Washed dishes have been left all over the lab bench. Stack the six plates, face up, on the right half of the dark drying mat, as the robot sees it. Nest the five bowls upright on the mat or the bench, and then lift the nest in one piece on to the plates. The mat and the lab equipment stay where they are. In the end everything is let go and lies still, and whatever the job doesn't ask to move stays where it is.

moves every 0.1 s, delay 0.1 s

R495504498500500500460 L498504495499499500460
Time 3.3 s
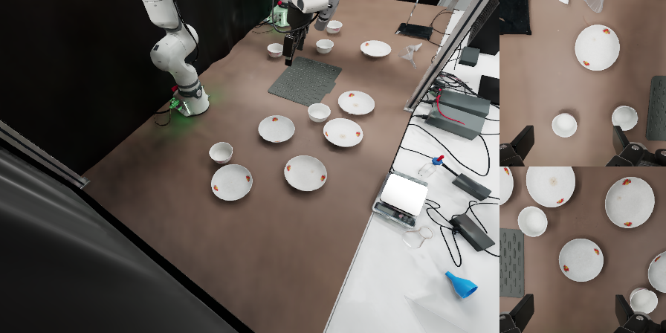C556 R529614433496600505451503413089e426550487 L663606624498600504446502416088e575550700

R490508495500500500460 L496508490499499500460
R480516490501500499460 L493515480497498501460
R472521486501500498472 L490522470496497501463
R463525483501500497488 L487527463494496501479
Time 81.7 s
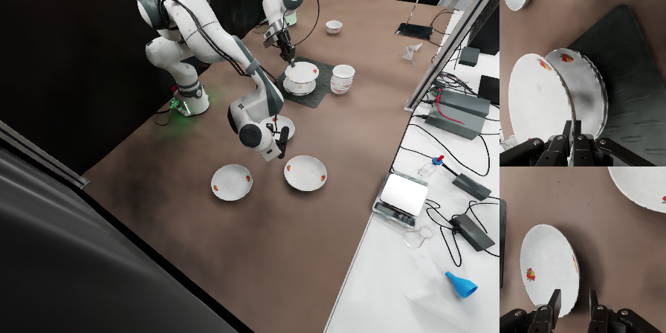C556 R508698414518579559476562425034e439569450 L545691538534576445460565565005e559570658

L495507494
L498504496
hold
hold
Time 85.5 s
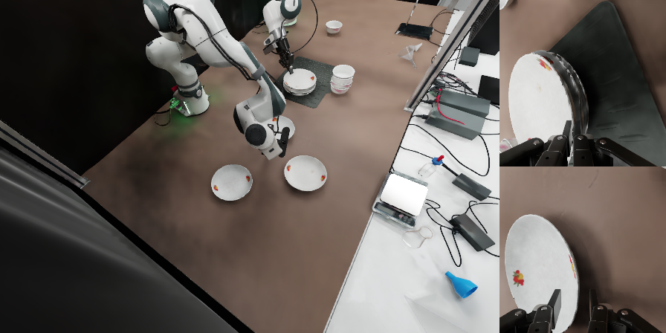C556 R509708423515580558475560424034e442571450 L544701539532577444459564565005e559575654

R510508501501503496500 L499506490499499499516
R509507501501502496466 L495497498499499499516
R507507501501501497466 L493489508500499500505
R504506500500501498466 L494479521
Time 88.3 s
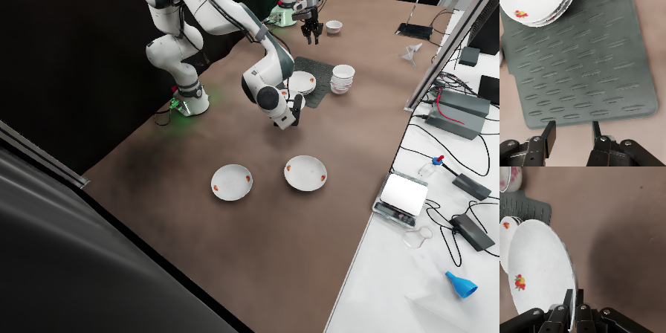C556 R524686445519577561479564426007e438560465 L581685583517594471435533569044e564551690

R514482543 L530496551506497506500
R511483537 L526496546506498504500
R512484538 L528496548507498504500
R512485539500501501494 L529496549507497505500
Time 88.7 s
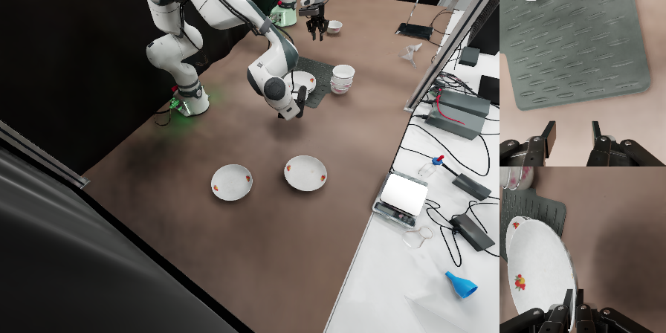C556 R528684455518577562480564426007e439559468 L589685592512596476432526568044e563549695

R514485543 L531497552508497506500
R511486536 L525497546507497505500
R511486538501501501494 L525497547507497505500
R512486539 L524496548507497506500
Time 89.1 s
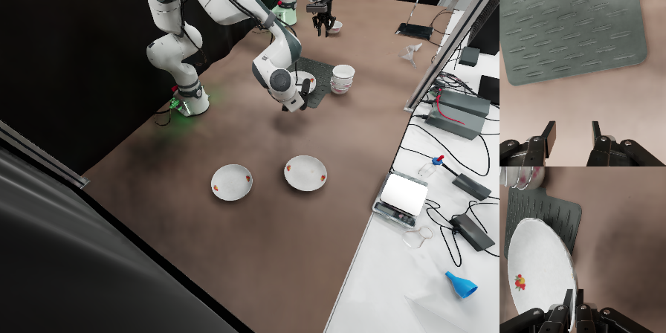C556 R533684466518576562481565426007e440558471 L598685601509598483428518567044e562548699

R515486542501500501494 L527496551507497507500
R512486536 L522496544506498507500
R513486538 L522496544505498507500
R515487539 L521496544506498508500
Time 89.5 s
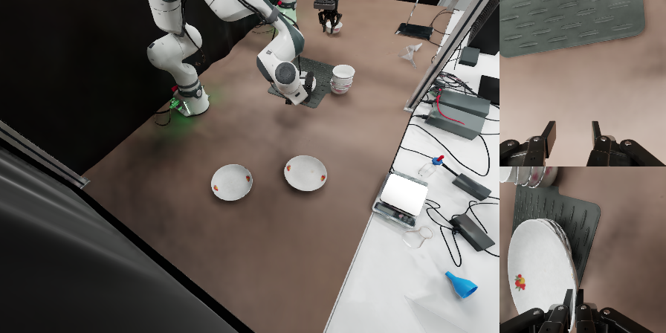C556 R538684477517575563482566427007e441558473 L607685611505599490425510566044e563548702

R516487542501501501494 L523496546506497509500
R513488536 L518495538505498508500
R513490534 L519494537504498508500
R513492532 L519494537504498508500
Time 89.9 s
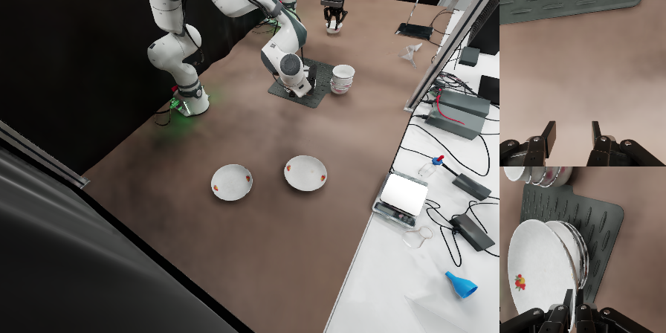C556 R543683487517575564482566427007e443558476 L616685621500600497423502563044e564548704

R515493534501501501494 L522495541505498509500
R513494529 L517495535504498508500
R511500524 L519496535504498509500
R509505518 L519498535504498509500
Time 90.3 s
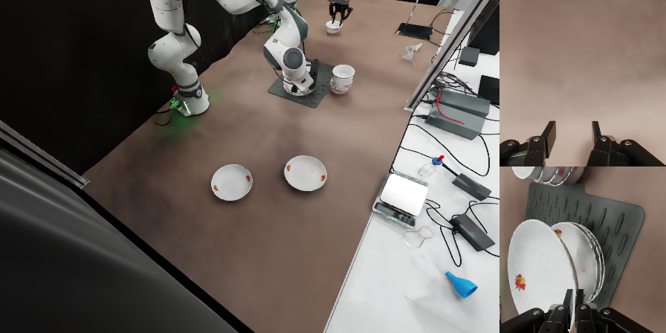C556 R546683495517575564482566427007e444558478 L624684631495600502420495560044e565548705

R509510515 L523499538505498509500
R508508512 L519501532504499508500
R507506510 L521504532504499508500
R507503507 L522507534505500508500
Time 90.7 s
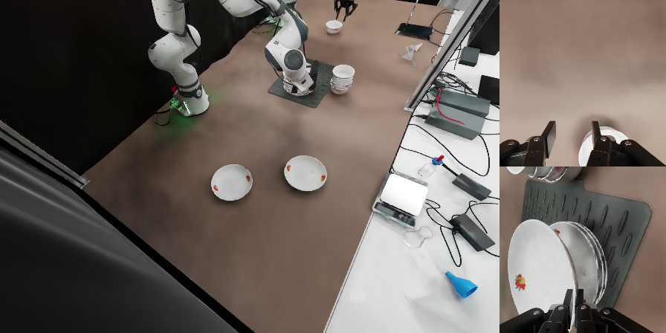C556 R547688499517575563481566427007e447560477 L631682640490599506418489557044e567548706

R507501506 L526509537506500509500
R507498505 L521509532505500508500
R507496505 L520511530504500507500
R508493506 L516512527504501507500
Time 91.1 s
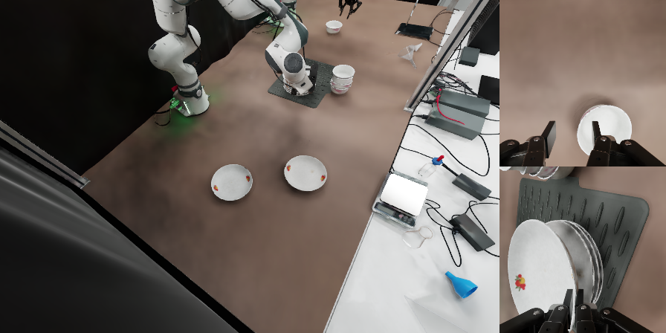C556 R547691499517575563480566427007e449561476 L639683649485598510417482554044e571549705

R508492506 L513512525503501507500
R508491506 L511511523503502507500
R508491506 L508510519502502506500
R507492505 L503511515501502505500
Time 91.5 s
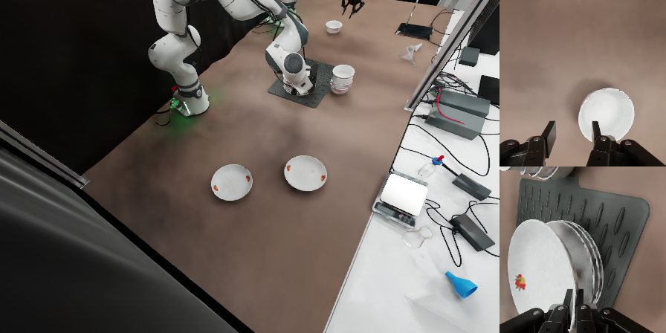C556 R547691499517575564480566427007e449561476 L645685655482598513417478552044e575550703

R504494503 L499513512501502504500
R500496501 L496513510500502504500
R498498499 L496514509500503504500
R497499499 L497514509500503503500
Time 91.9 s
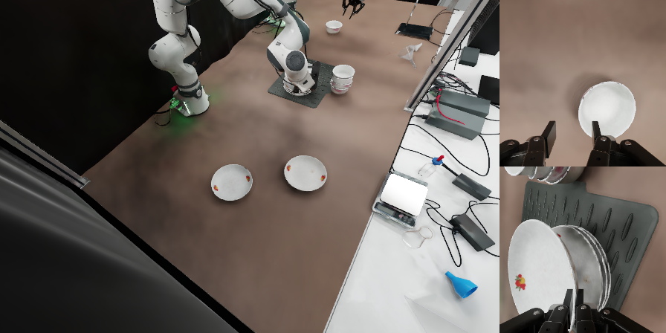C556 R549689501518575564481566427007e449561477 L646687658480597514417476551044e577550702

R498499499 L498515509499503503500
L498513508499502503500
L499511507498502502500
L498509505498502502500
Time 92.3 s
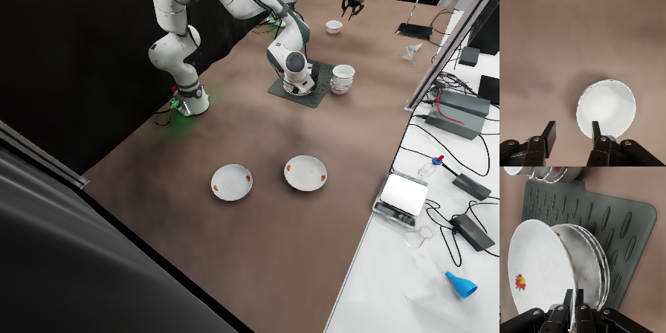C556 R549689500517574564481567428007e449561476 L646689659479597515418474551044e579551701

L498507504498502502500
L497506504498503502500
L497506504498503502500
L497506503498502502500
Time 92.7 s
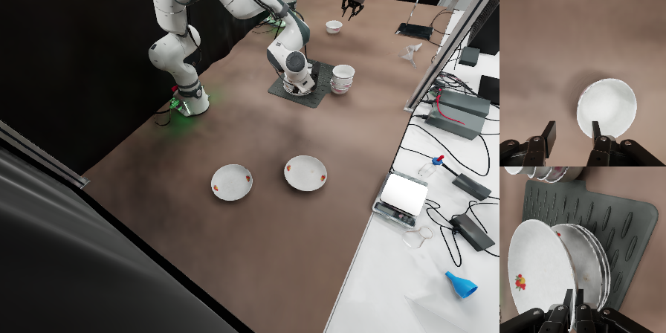C556 R549689500517574565481567428007e449561476 L646690659479597515418474551044e579551700

L497505502
L496503500
L495501498
L495500496
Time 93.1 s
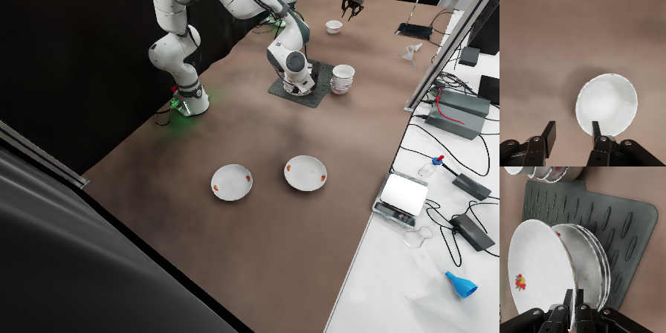C556 R549689500517574565481567428007e449561476 L646691661478596515419473553044e580551700

L496499496
L498498498
L499498499
L500498500
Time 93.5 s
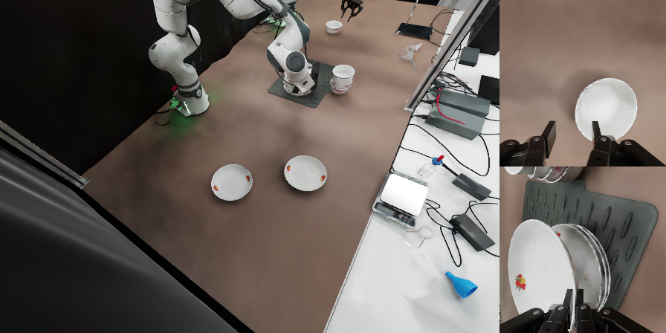C556 R549689500517574565481567428007e449561477 L645692660478596514419473553044e580551700

L500498501
L500498500
L499498500
L499498500
L499498500
L499498500
L499498500
L499498500
L499498500
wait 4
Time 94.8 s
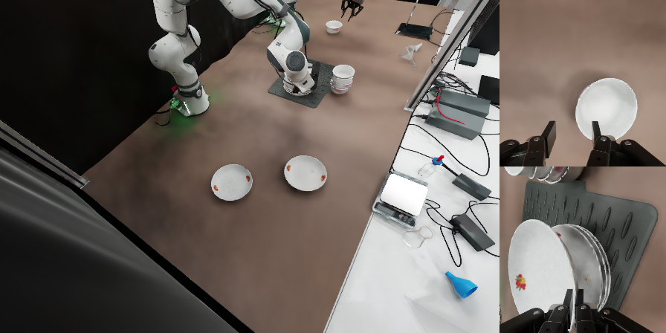C556 R549689500517575564481567428007e449561477 L645691660478597514419474553044e580551700

hold
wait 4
R498507502499499500494 L499509501
R497513505498499499494 L497519501
R498521505 L495527502
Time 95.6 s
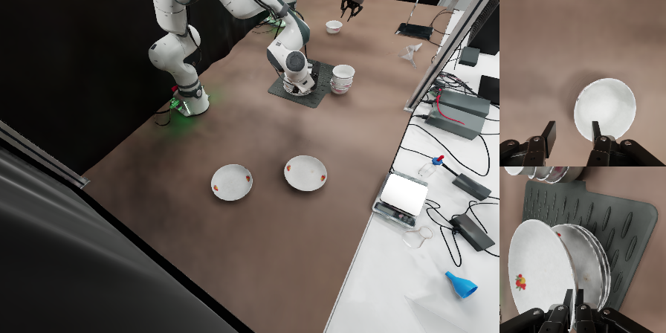C556 R549689500517575564481567428007e449561477 L645692660478596514419474553044e580551701

R500527504 L495533502
R502529503 L496536503
R504529502 L498537502
R506525502 L501532501
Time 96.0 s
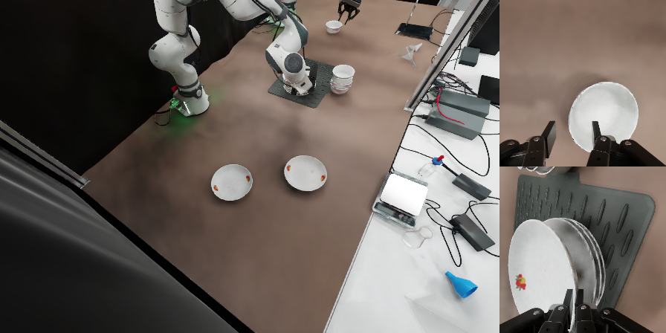C556 R547693501516576563480565427007e450562476 L642698662478597513419475553044e581552700

R507521502 L502527500
R508515502 L504520500
R509511502 L505516499
R510508502 L505513499
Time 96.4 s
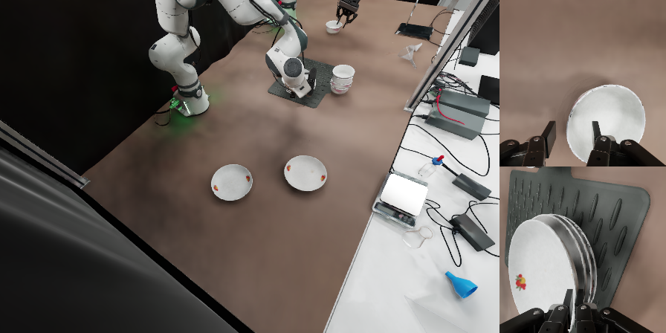C556 R546697501515576563480565427007e452563475 L641703662478597514419474553044e583553698

R510507502 L505511499
R509505502500500498515 L505511499
R508502502500500499515 L505511499
R504495497500500499515 L504510499501500500460
